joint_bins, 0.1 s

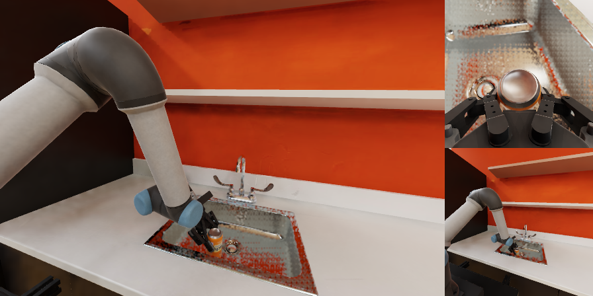R joints -196 -48 117 -165 -135 82, 510 -184 -46, -12 -70 -71, -98 18 0, 53. Camera 19 -328 385, 95 26 -17, 27 -96 5

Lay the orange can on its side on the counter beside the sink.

128 126 128 130 128 128 37
